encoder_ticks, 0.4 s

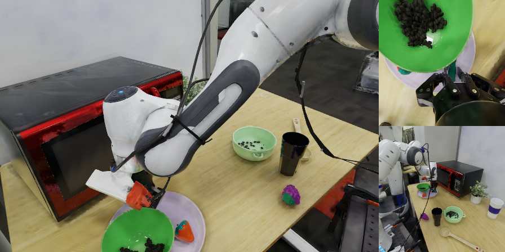R joints 14 49 14 -86 -16 134 113, 636 300 18, -1 0 -100, 99 16 -1, 38. Camera 270 579 565, 50 -68 -54, -81 -58 -2
2206,2611,2206,1064,1864,3576,3339,38

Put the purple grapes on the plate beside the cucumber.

2191,2568,2214,1044,1872,3555,3327,42
